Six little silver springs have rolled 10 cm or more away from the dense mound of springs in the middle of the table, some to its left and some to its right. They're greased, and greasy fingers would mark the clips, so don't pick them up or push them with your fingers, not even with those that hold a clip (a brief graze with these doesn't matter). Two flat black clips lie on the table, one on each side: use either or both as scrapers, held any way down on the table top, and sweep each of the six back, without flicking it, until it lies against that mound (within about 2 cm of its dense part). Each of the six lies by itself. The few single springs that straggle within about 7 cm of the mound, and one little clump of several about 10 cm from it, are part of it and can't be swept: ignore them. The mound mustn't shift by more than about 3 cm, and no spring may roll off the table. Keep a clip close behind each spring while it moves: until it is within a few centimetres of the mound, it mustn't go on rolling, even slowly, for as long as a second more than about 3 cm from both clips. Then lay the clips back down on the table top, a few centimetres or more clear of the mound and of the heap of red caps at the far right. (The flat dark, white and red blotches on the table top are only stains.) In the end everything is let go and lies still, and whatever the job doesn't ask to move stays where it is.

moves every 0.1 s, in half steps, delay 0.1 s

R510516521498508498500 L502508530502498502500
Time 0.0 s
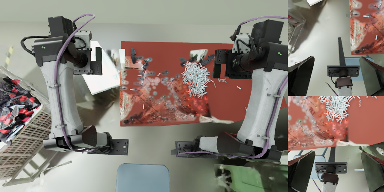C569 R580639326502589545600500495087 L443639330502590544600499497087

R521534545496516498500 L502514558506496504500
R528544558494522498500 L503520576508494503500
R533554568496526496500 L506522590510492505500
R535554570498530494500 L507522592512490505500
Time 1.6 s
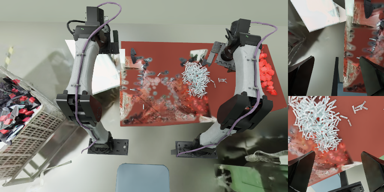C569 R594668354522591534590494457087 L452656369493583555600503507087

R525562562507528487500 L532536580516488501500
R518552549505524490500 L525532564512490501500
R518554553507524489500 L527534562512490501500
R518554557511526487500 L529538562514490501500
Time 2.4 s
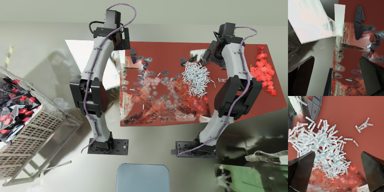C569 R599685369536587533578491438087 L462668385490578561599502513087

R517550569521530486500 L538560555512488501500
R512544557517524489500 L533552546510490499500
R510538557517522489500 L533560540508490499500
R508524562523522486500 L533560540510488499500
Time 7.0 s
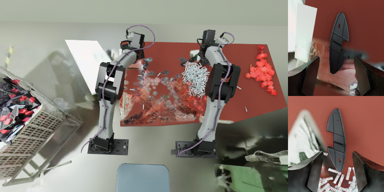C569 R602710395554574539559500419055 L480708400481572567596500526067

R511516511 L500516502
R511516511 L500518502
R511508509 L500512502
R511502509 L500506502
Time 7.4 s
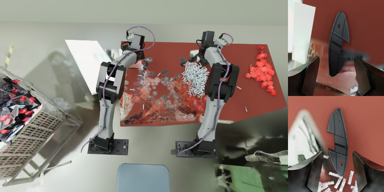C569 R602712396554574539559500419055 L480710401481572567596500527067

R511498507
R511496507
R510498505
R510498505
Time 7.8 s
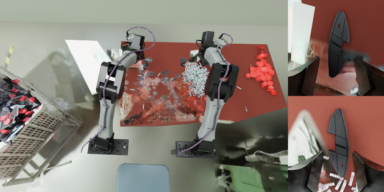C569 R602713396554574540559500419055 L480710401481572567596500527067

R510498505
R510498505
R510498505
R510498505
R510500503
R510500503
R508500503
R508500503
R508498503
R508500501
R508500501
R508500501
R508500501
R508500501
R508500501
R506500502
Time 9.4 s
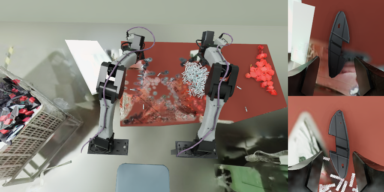C569 R603712397555573540559500419055 L480711401481572567596500527067

R504500502
hold
hold
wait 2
R500500500500498500460 L500500500502498500460
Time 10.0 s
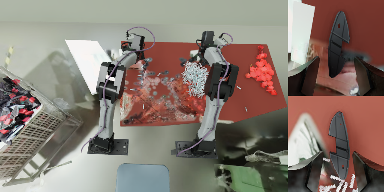C569 R603712397555573540559500419055 L480711401481572567596500527067

R500500498500498500460 L500500500502498500460
R500500498500498500461 L500500500500498500460
R500500498498498500464 L502502498500500500467
R500502496498500500464 L502502498500500500468
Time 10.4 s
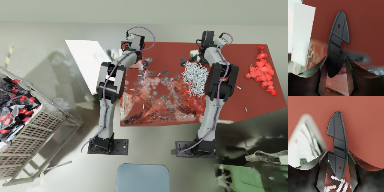C569 R603712398556572541559500419037 L480710401481572567596500527033

R498502496498500502464 L502500498500500500468
R519468479498498502490 L513464479
R539434459 L523428460
R549430450498486502490 L535420435
R548424444500474502490 L540412417498502498490
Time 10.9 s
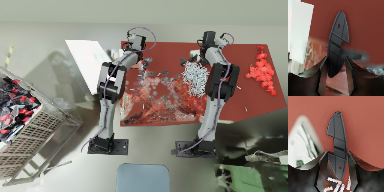C569 R606712395556573539559498419037 L482710399480572566596501527033

R539422457504464502490 L540408415
R528428472508458503490 L536422417
R521434480510454503490 L534442413500496498490
R519442479510452503490 L533456407
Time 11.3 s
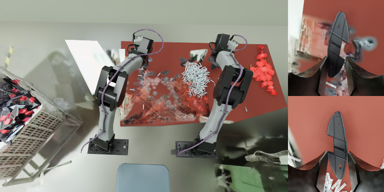C569 R615707386551575542567496426037 L491702387483573566597501524033

R521444478512452503490 L533464407498498498490
R521442478512450503490 L532466409
R521440480514450503490 L532466413
R507442491514460503490 L518464441504496496490
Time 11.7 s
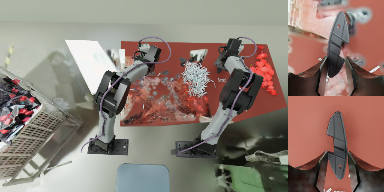C569 R622706381541577549579496439037 L499703374483575564597502522033

R505444490514460503490 L518472441504496498490
R505448486514456503490 L520480438502494498490
R508450477512452503490 L527486426
R522448468514448503490 L537498427
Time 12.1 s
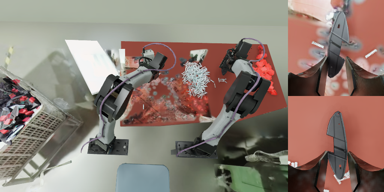C569 R627705377532577555588498452037 L504705365484575564597502522033

R529446464514444503490 L535508429
R514448471514450501490 L517502453504494498490
R510452467512444503490 L506504477506494496490
R507454461510438503490 L502510498506494496490
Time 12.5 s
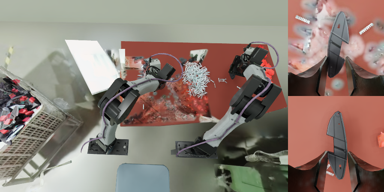C569 R637705371522576561595499468037 L511709354484576564598503521033

R511456453508430505490 L500506498504496498490
R522458448508430505490 L494504498
R522466448509428507490 L492504495
R510492445505426512490 L490504495
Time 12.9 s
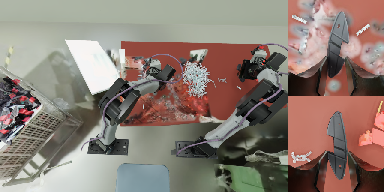C569 R647699364508574567600496492037 L512710355485574565597500523033

R498520440499424516490 L489504493
R489530435495426520490 L489504493
R489526433498426522490 L489506493
R487518433500428522490 L489504493
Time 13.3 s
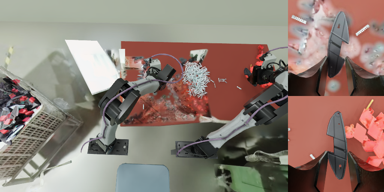C569 R658701357490575565597494522037 L512710355485574565597499523033

R464508448502446524490 L489504493
R452512449500464528490 L489504493
R449514454500476530490 L489504493
R463512467504484526490 L489504493
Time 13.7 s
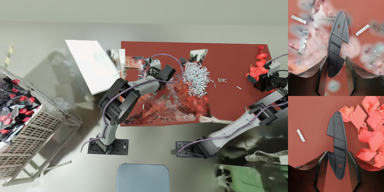C569 R665705350478577560590493542037 L512710355485574565597499523033

R470512470506490526490 L489504493
R472510470504494526490 L489504493
R468498480506496524490 L489502493
R459498491506496524490 L491502493
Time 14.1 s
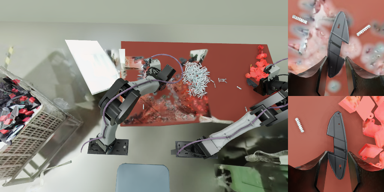C569 R667709346475577558589494546037 L512710355485574566597500523033

R454500497506496526490 L493502492
R452506497506496526490 L493502492
R452512497506498526490 L495502492
R452514497506498526490 L495502492
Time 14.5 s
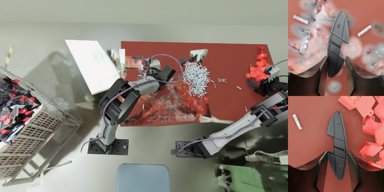C569 R667709345474577558588494547037 L512710355484574566597500524033

R454516497506498526490 L495500492
R460508501508498522490 L495500492
R462504503508498522490 L495500492
R462504503508498522490 L495500492
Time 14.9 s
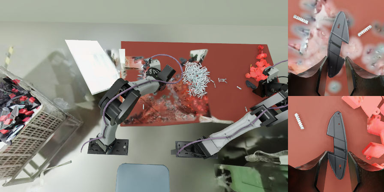C569 R666711345473577557588496547037 L512710355484574566597500524033

R462504503508498522490 L495500492
R462504503508498522490 L495502492
R462504503508500522490 L496500494
R462504501508500522490 L496500494
R462504501508500522490 L496500494
R462502501506500522490 L496500494
R462502499506500522490 L496500494
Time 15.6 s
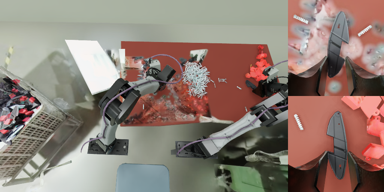C569 R666711345473577558588495547037 L512710355484573566597500524033

R462502499506500522490 L496500494
R462502499506498522490 L498500494
R462502499506500522490 L498500496
R462502499506500522490 L498500496
R462502499506500522490 L498500496
R462502499506500522490 L498500496
R462502499506500522490 L498500496
R464500499505500520490 L498500496
R472498498503500516490 L498500496
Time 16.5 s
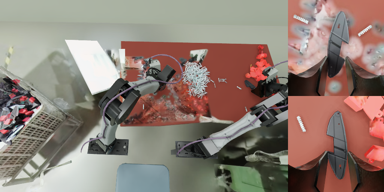C569 R664712345470575560588498547037 L512710355484574566597500524033

R478496498501500510490 L498500496
R480496497499498510490 L498500496
R480496497499498510490 L498500496
R480496497499498510490
R480496497499500510490
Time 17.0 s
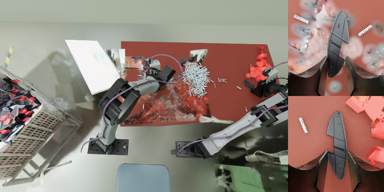C569 R664712345469573560588498547037 L511710355484574566597500524033

R480496497499500510490
R482496499501500508490
R484496501500500506490
R484496499500500506490
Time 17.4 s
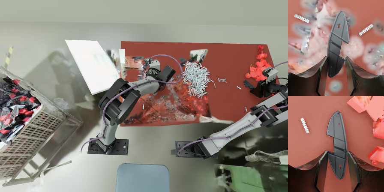C569 R663712345468573560588500547037 L511710355484574565597501524033

R484496499500500506490
R486496499500500506490
R486496499500500506490
R486496499498500506490
R486496499498500506490
R486496499500500506490
R486496499498500506490
R486496499498500506490
R483500491496496504490 L508504499500498498490
R483506483492494503490 L512510499498496498490
R474496480494494500490 L520510503
R466486478494496498490 L531508508
R452488473492498501490 L547508517
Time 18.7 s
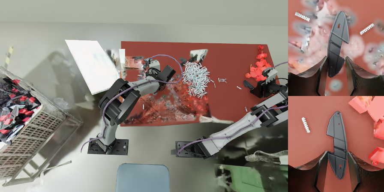C569 R662712344467573560587499549037 L511710354483575564597501525033

R448488472492498499490 L560510528500498498490
R444488472494500494490 L573512537500500498490
R438488472493500492490 L577512541
R432486475493500492490 L579510542502512498490
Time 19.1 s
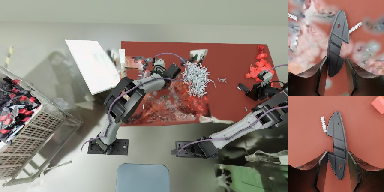C569 R654712339465573559587502549037 L518711356483577562597502524033

R432486479493500492490 L575510541502524498490
R432486481495502490490 L573510539502534498490
R432484479495504490490 L579510540504540498490
R428484475495516490490 L589512542504542498490
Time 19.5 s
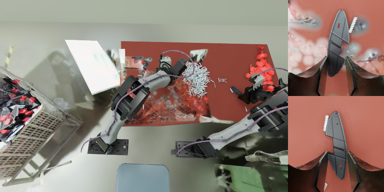C569 R641712335464573558587503550037 L526711359489578561599502515033

R428484475495528490490 L597512541506544496490
R455482485497526490490 L581512534508534493490
R461482493497530490490 L580512530508534493490
R462482497501536488490 L585512532508536493490
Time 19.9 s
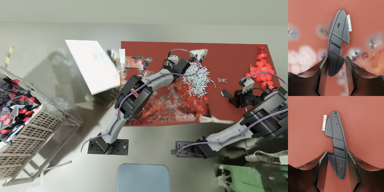C569 R628712329468574559591506542036 L534711362499580561600503498033

R470482498501530488490 L579512532510530493490
R458482499499532490490 L578512528510530493490
R458482505501538490490 L576512525510530493490
R468482504503532488490 L568512527510524493490
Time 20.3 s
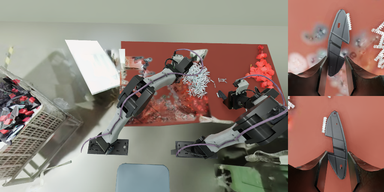C569 R619713327477575561595506530036 L541711363507580559599503484033

R460480507503534490490 L566512523510520493490
R461480511503540490490 L566512521510516493490
R469480510503534490490 L558512522510512493490
R465480513505534492490 L552510520510510493490
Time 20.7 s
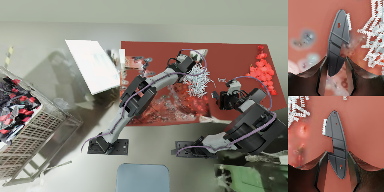C569 R608713325485577562598505517036 L546711363513580558597502476033

R471480516505540490490 L545508519510506493490
R467480516507538489490 L540500521510504493490
R469480516507534491490 L538492521510504495490
R491478517507530491490 L513472515510502495490
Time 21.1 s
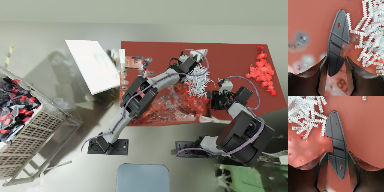C569 R599713325493578562600505506036 L548711363515580558596501473033

R503476516509522491490 L493452509510502495490
R507474516509516491490 L476436504510502493490
R511470515509512489490 L458426495512496493490
R511464515509510489490 L450420496513488491490
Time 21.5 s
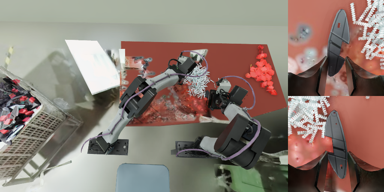C569 R596713325497579562600506498036 L545710359514582555596503472033

R513460515511508489490 L442422502517482489490
R533438508511506489490 L436434505517476489490
R550420502511504489490 L432444505519470489490
R566402501511502489490 L432448507519468489490
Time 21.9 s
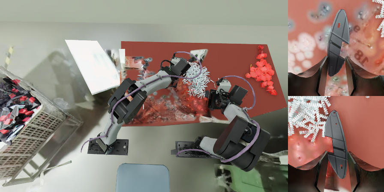C569 R597711325498579561600506496036 L533704351510584554597504476033

R580406500513492489490 L434450509521468488490
R580422492511480491490 L435450511523466488490
R577440484510472493490 L435454511525466488490
R573460481506468496490 L435458511525466488490
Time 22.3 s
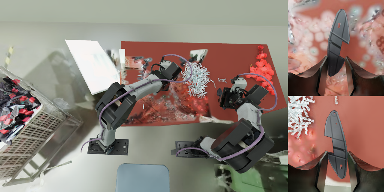C569 R611700323500577564600504495036 L520702344503584554599504488033

R569470479506464496490 L435460511525466490490
R569472479506464494490 L437462513525466490490
R573476481508464493490 L435466513525466490490
R573480481508464493490 L432470509525468490490
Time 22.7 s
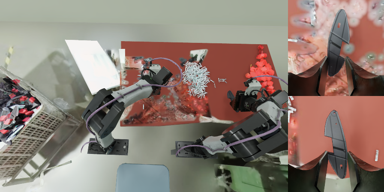C569 R624699319492577563600505507036 L507701337496584554600505500033

R573482479508464495490 L430472509526468492490
R571488477506464496490 L432476509526468492490
R568490475506464496490 L435478511526468492490
R564494475506466498490 L432482509524468494490
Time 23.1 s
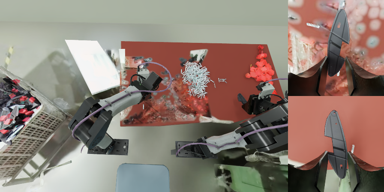C569 R639699315485576563598503520036 L494702331489584554599505512033

R560502474506466500490 L432486509524470494490
R558506474504468502490 L432490507524472494490
R552508474504470502490 L434492507524474494490
R527500482504476502490 L459486521524480496490
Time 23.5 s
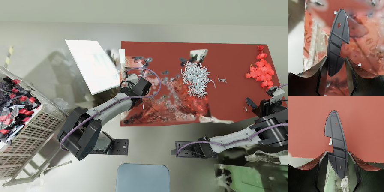C569 R654703311477576561594501533036 L481704324483584552597505524033

R515502485502484504490 L472490530526486496490
R509504487502488504490 L478496534526490496490
R517508489502492504490 L472500530524490496490
R517512487 L479494536524492496490
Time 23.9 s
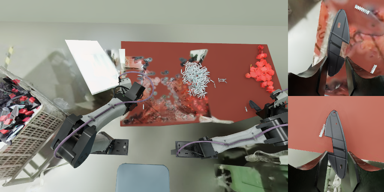C569 R659706309473575560591501541036 L474707320480584551596505529033

R513506489 L487488541524496496490
R504502494 L499488544524498496490
R498500498 L507490546522498496490
R496502498 L511492547522498496490
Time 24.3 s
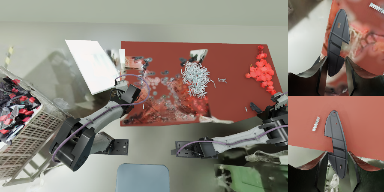C569 R662710307472575560591501542036 L470710318479583552595505531033

R496508498 L513496547522498496490
R496512500 L511502543520498497490
R496510500 L509502541518498499490
R498506500 L509496539516498499490
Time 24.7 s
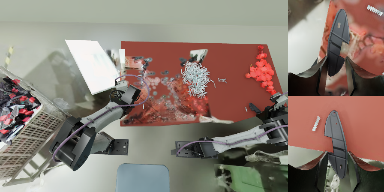C569 R662711307471575559591502542036 L471711320480582554595502531033

L507496538514498499490
L506494534512498501490
L506494534512498501490
L506494534512498501490
L506494534512498501490
L506494534512498501490
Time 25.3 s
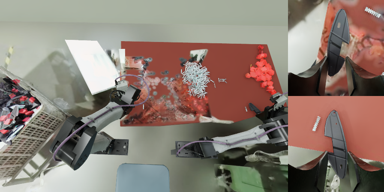C569 R661712307470575559591502542036 L471711321481581555595502531033

L506494532512498499490
L506494530512498499490
L504496530512498499490
L504496530512498499490
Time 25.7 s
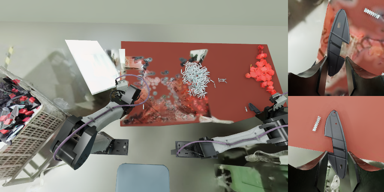C569 R661712307470575559591502542036 L472711321481581556595502531033

L504496530512496499490
L504494528512496499490
L504494528512496499490
L504496528510496499490
L504496528510496499490
L504496526510496499490
L504496526510496499490
L504496526510496499490
L504496526510496499490
L504496526510496499490
L504496526510496499490
L504496526510496499490
L506498530502494496490
L508502533494492494490
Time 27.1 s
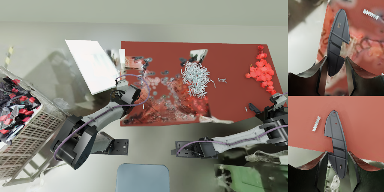C569 R661712307470575560591502542036 L472711321481581556595502530033

L519502537494492494490
L528502532496496494490
R498504496488512495490 L540502529498498494490
R494508494477524492490 L552502532500498494490
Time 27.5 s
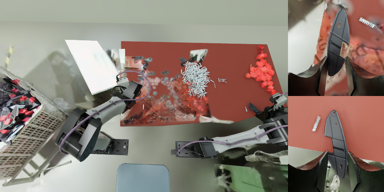C569 R661712307471574560591502542036 L473711325479582553594503533033

R487494493479522487490 L567502539500498494490
R483488487479516489490 L577504543502498494490
R471486484483514491490 L583502544501496492490
R459486481485514493490 L586502546501496492490
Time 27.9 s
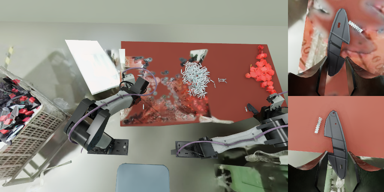C569 R659713306478577560594501533036 L481711330479583552595503532033

R438486476485526493490 L588502546500496494490
R432486475485536493490 L588502548500496494490
R455486483487530493490 L563502534502496494490
R467486490489534493490 L560502532502496494490
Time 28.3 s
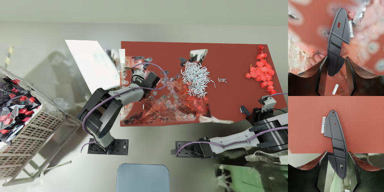C569 R646713302483579559597503523036 L493712336480584551595503532033

R471484494491538489490 L567502535502496496490
R451486493491544491490 L586502546
R441484494489546493490 L592504550
R448484500491548491490 L588504546
